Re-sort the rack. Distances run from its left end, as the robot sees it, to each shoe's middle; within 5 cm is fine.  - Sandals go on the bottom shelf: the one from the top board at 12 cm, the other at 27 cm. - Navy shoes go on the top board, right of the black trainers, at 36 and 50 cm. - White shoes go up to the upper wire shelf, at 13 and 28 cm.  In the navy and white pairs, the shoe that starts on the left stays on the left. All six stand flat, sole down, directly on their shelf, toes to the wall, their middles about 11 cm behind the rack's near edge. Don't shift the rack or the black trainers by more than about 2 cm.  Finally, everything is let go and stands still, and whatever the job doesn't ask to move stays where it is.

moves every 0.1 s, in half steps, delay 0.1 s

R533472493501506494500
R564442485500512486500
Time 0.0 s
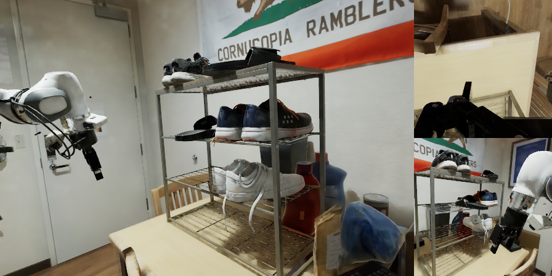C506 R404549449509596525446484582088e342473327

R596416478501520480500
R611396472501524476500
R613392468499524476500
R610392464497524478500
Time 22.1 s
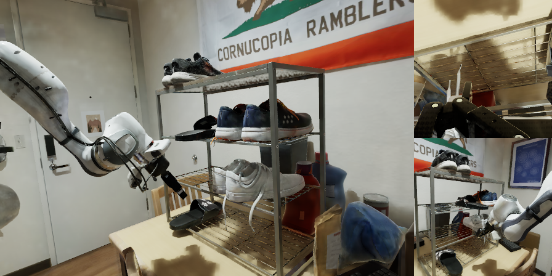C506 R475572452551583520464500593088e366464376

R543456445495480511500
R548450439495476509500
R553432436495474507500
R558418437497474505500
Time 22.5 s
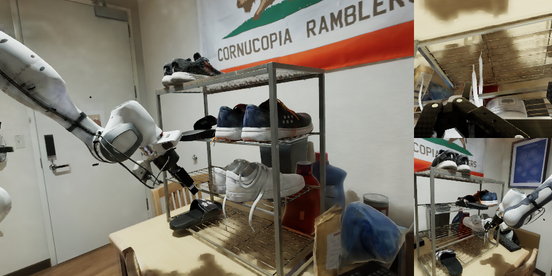C506 R486564438548584524456500590088e368462368

R551398450502474500500
R547384461505474495500
R537374475509474491500
R528366486512474486500
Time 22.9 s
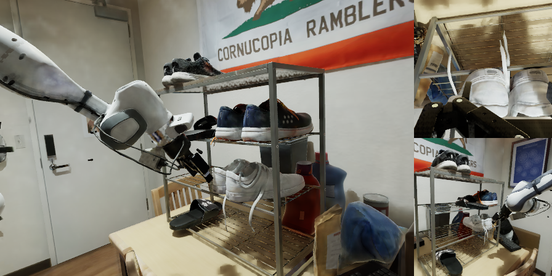C506 R497550426550581530448500585088e366462361

R518360501516476484500
R512356512517478479500
R503368524518480481500
R498382531516482482500
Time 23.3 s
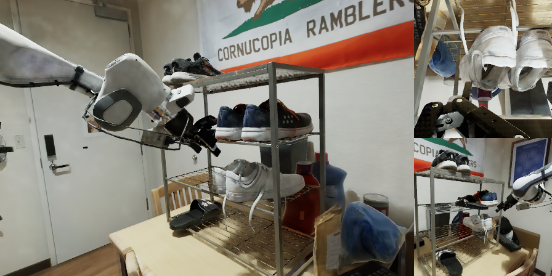C506 R502529422557572541442500581088e361462354

R497392533516484482500
R499398535516484482500
R503398534515486480500
R505396534515486480500
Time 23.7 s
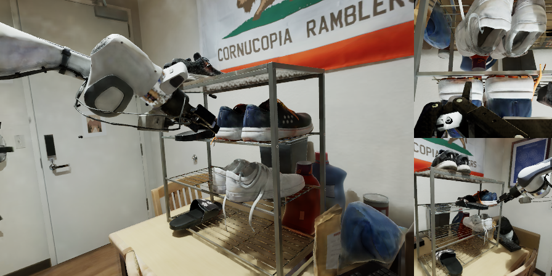C506 R502513423562561549438499578088e357463348

R505410532514488482500
R505424532512488484500
R502450530507490491500
R502470530501490496500
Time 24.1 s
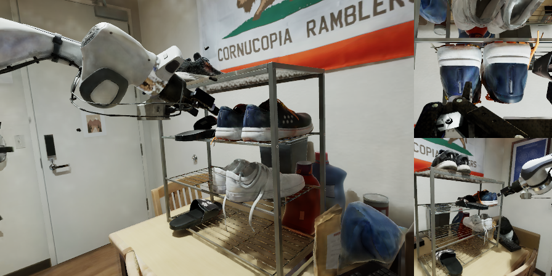C506 R503501423566551555436499577088e356464344

R500480530500492498500
R500486530498492498500
R500486530498492498500
R500486528498492498500
R500486528500494500500
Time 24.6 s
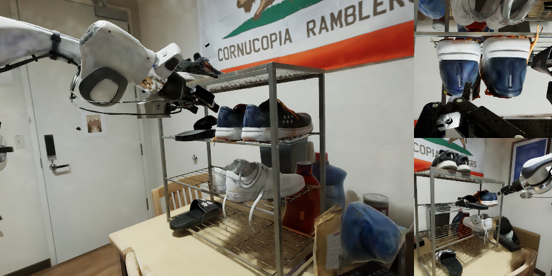C506 R503500423566550556435500576088e356464343

R502486528500494500500
R502486528500494500500
R500486528500494500500
R500486528498494500500
R500486528498494500500
R500486528498494500500
R500486528498494500500
R500488528498494500500
R500490526498494500500
R501496522498494500500
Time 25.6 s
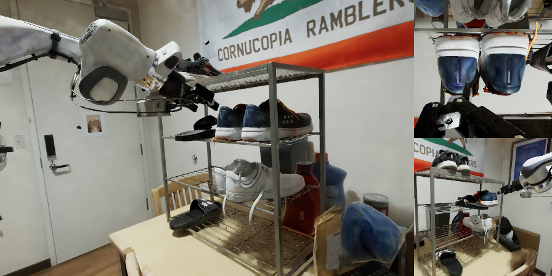C506 R503498424566549557435500576088e356464343

R503502518
R504504516
R504504514
R506502513
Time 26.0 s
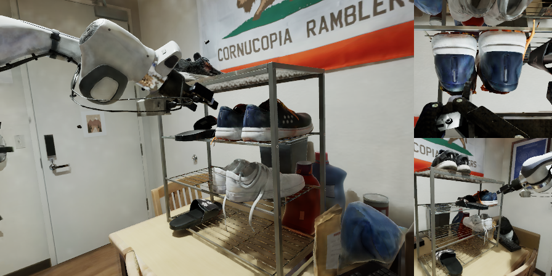C506 R503498425566549557434500575088e357464343

R506502511
R506502511
R506502511
R506502511
R522516527502496498500
R537532543505496495500
R554542553507498493500
R565550555507500491500
R566544553505502491500
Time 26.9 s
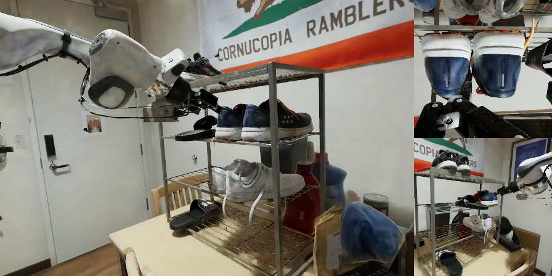C506 R506502431565546561432499573088e364463343

R566536551503502492500
R565526547501502494500
R563518545499504494500
R563514543499504494500
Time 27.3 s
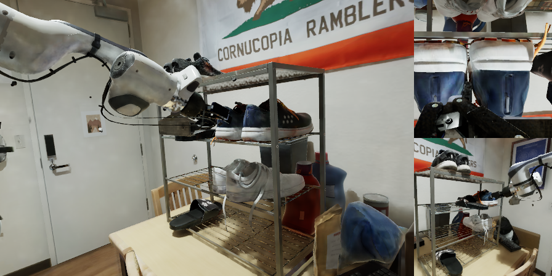C506 R514509438565543562431498573088e378462347

R563514543497504496500
R553510535497504496500
R544506528
R536504523
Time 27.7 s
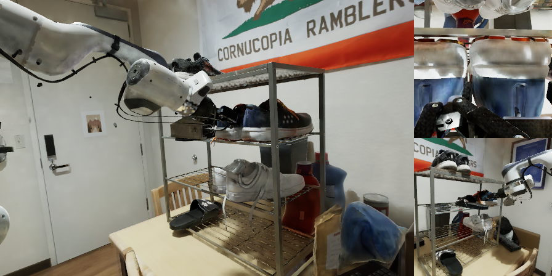C506 R521512444566543561432499574088e384462355

R529500520
R520498513
R513498508
R509500505502500500460
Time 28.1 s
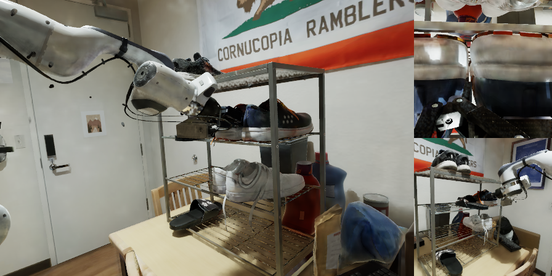C506 R524512447567543560433501574088e386463361

R505500505502498500460
R503500504502498500460
R502500502502498500460
R502500502500498500460
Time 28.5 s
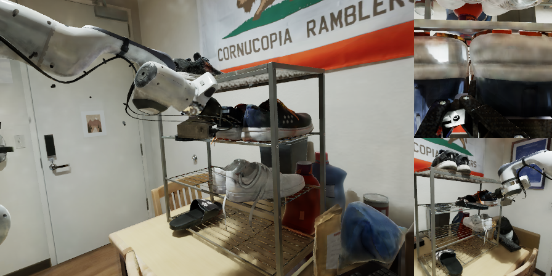C506 R525512447568542560433501574078e387463361

R505500503500498502460
R495480497
R486458490
R479438483
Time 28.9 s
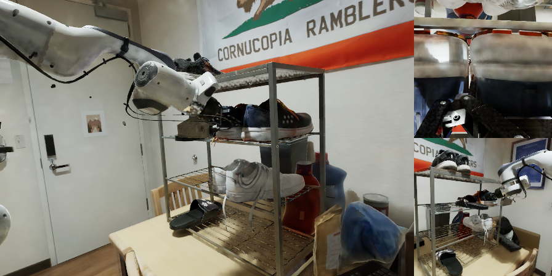C506 R525511447567543560433502574077e386463361

R466424477
R466434477508500501490
R469452478508500501490
R471470484508498503490
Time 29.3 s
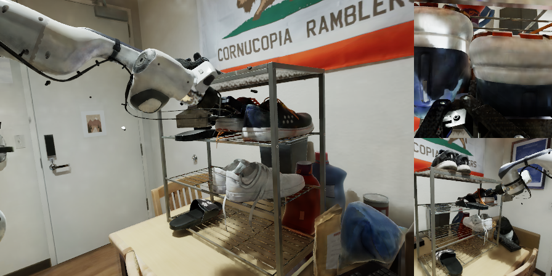C506 R525505445568543559433503574077e385462358

R476480489507498503490
R481484493
R483484496
R483484496
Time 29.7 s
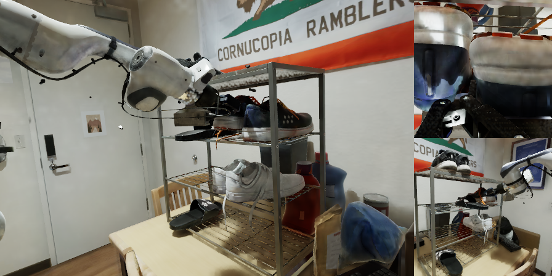C506 R523504444568543560433502574077e383462355

R483482496
R483482496
R483482496
R483482496
R459474482
R435468467506500499490
R413464454506500499490
R399462444508500497490
R394462438507500495490
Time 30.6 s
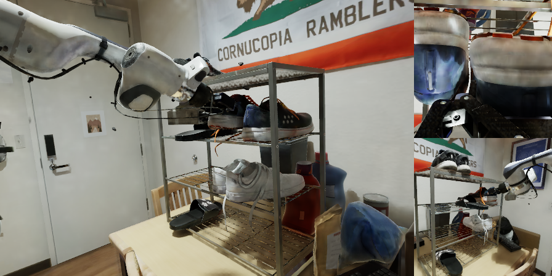C506 R519502442567543560433501574077e380462352

R394464436507502495490
R394468436505502495490
R396470436505502495490
R396472438505502495490
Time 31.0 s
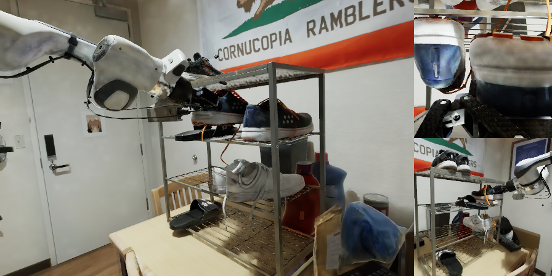C506 R505498434567541562432500574077e366464340

R398474438
R396474440
R396474440504500497490
R396474440
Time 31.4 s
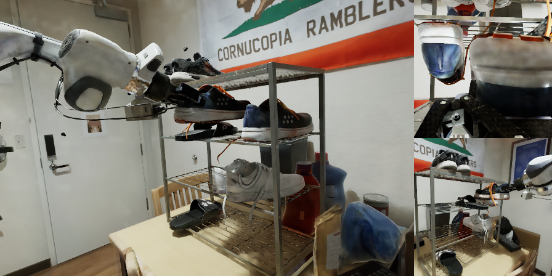C506 R493494426568539562433500574077e352468333

R396476440
R398476440504502497490
R398476440506502497490
R400476440506504497490
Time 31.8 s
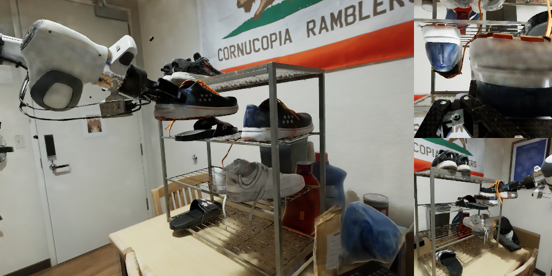C506 R480491419568537563432500573077e336476328

R400476440506504497490
R404468439504504497490
R407462441503504495490
R417448443505504495490
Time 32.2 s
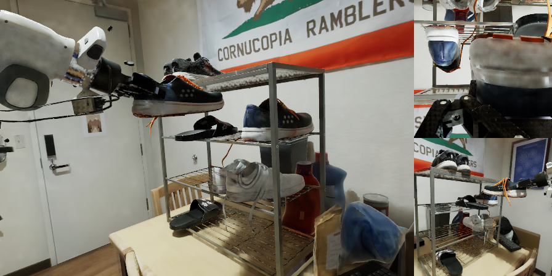C506 R468487412568536564432500573077e321488325

R428436446505506495490
R445424453505506495490
R462414461506506497490
R482402470506506497490
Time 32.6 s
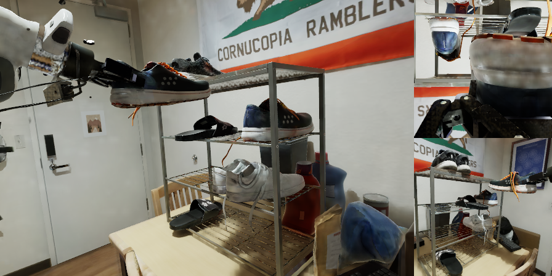C506 R458479405570532564432501574077e311499325

R499394478504506497490
R518390487504506499490
R531390491504504501490
R547394501504504501490
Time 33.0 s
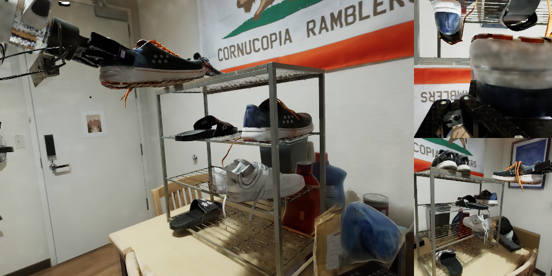C506 R455465402572529564433501574077e310500327

R558396508502504502490
R568404523
R574410534503504504490
R580424549
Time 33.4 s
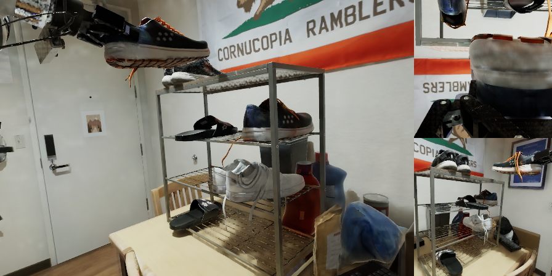C506 R460453403573527563434502575077e315492329

R582432563
R585446575
R587454583
R587466584
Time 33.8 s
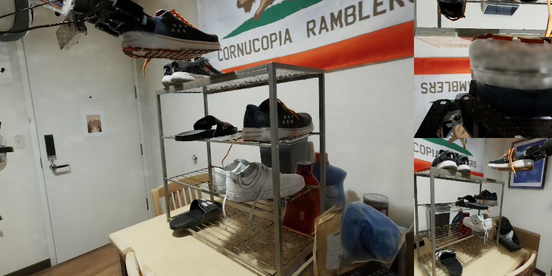C506 R469447410572529563434501575077e324482333

R585472587
R585478585504502499490
R583478585
R583478583
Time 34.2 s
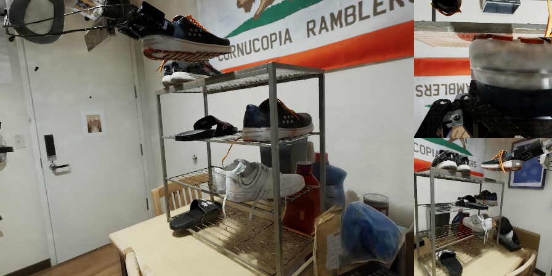C506 R478447420571530563434501575077e333474337

R581478585506502499490
R581478585506502499490
R581478587506502499490
R583478587506502497490
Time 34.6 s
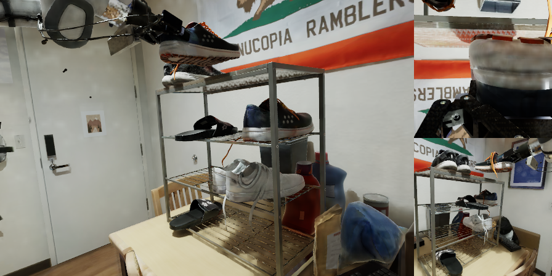C506 R488448433570531564433501574077e345468343

R583478587506502497490
R585480587506502497490
R585480587506502499490
R583486583506502499490
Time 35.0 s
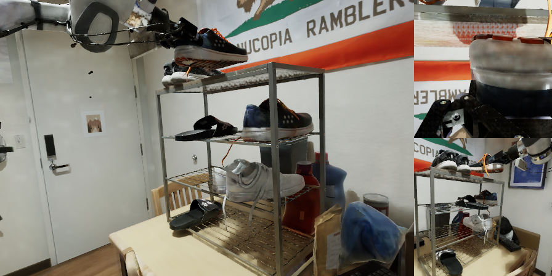C506 R497449444570532564432501573077e356464349

R576490576506502497490
R561490562506504497490
R545500544506504497490
R531506530508504497490
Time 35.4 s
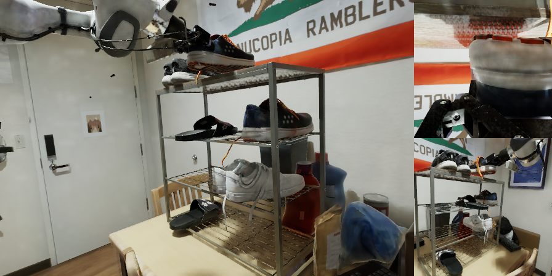C506 R506451453569533564432501573077e366462355

R521510517508504497490
R516502512508504497490
R511504506506502497490
R506506501506502497490
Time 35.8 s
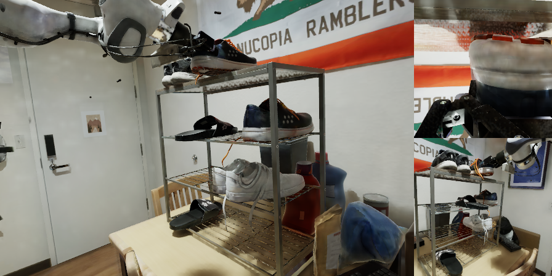C506 R508454456569533564432501573077e369462357

R504510499506502497490
R504512497505502495490
R504512497505502495490
R503512495505502495490
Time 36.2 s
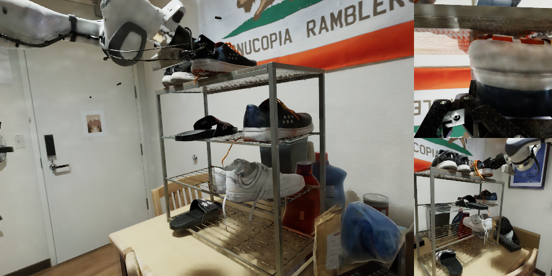C506 R508457456569533564432500573077e369462357

R503508495505502495490
R501502496505502495490
R501496496503502495490
R501496496
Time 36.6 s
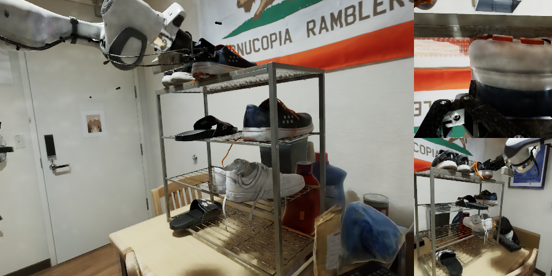C506 R509458457569532564432500573077e369462357

R501496496
R501496496
R501496496
R501496496
R499496496
R500496498
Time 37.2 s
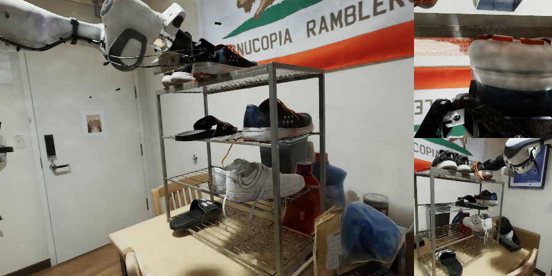C506 R509458456570531564433500574077e369462357

R498496498
R498496498
R498496498
R495496497502500500514
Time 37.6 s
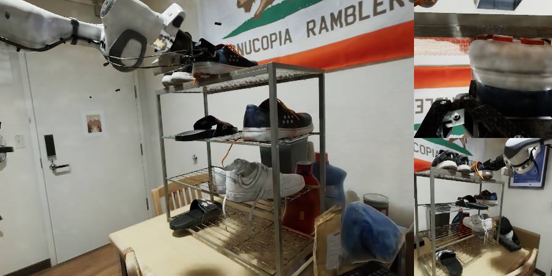C506 R509458456571531564433500574077e369462357

R495496497502500500511
R493496495502500500511
R491500495500500500506
R473508480
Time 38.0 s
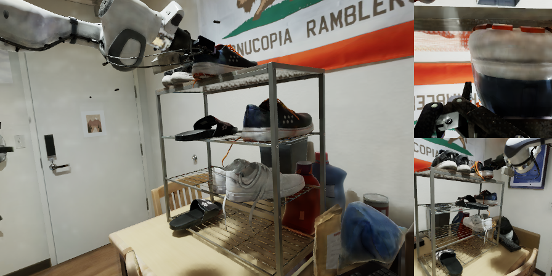C506 R509456455571528564433500574088e369462356

R456514462
R438518446
R424518434497498505500
R417524429495498507500
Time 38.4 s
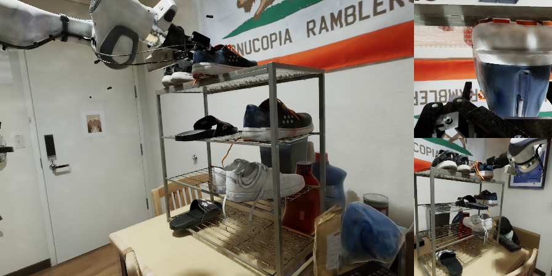C506 R504454451572527564434500575088e364462353

R413530428495496509500
R420544425492496511500
R430554421490498514500
R452570418488500514500
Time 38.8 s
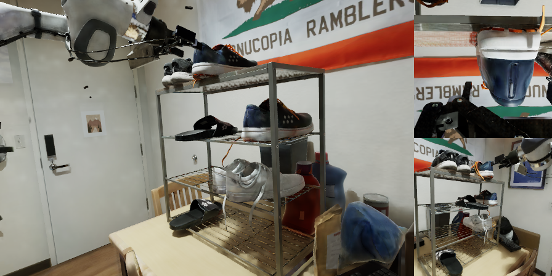C506 R496453441573526564434500575088e354464346

R470582417486502516500
R493592422482504519500
R508596426481506519500
R521598436481506519500
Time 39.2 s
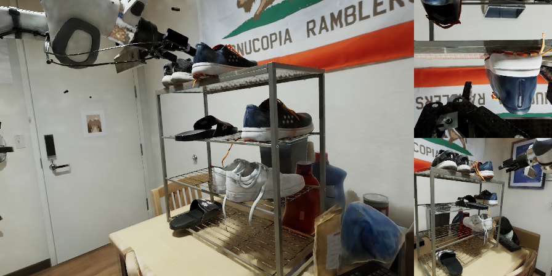C506 R491459430572531562435498576088e345468340

R532598443480506517500
R542598454482506517500
R551596462484506514500
R563594475486504514500
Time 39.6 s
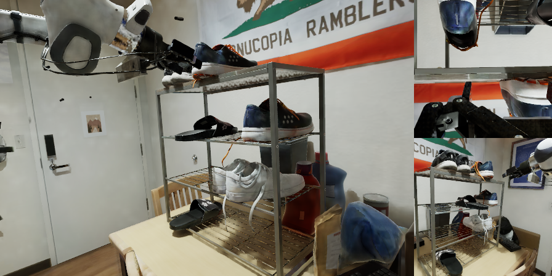C506 R495472420572539557439498579088e345468340

R574590483486504512500
R581586490487504510500
R585580498489504508500
R565554505493502505500
